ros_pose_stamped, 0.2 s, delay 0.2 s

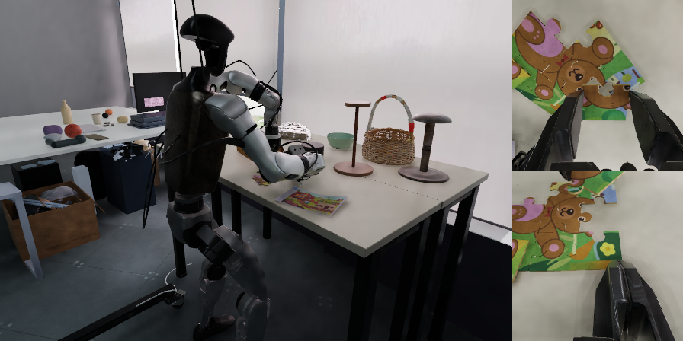R 306 -52 11, 19 82 -54, 98 -20 4, 0. L 293 46 45, 0 -1 -100, 75 66 -1, 39. Camera -397 -835 400, 54 77 -33, 82 -58 0
right_pose: {position: {x: 0.3061, y: -0.0523, z: 0.0108}, orientation: {x: -0.671, y: -0.563, z: -0.385, w: 0.290}}
right_gripper: {position: 0.0000}
left_pose: {position: {x: 0.2926, y: 0.0461, z: 0.0453}, orientation: {x: 0.414, y: 0.910, z: -0.006, w: 0.002}}
left_gripper: {position: 0.0391}

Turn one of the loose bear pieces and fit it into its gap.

right_pose: {position: {x: 0.3061, y: -0.0523, z: 0.0108}, orientation: {x: -0.671, y: -0.564, z: -0.384, w: 0.290}}
left_pose: {position: {x: 0.2893, y: 0.0311, z: 0.0451}, orientation: {x: 0.249, y: 0.968, z: -0.013, w: -0.002}}
left_gripper: {position: 0.0364}
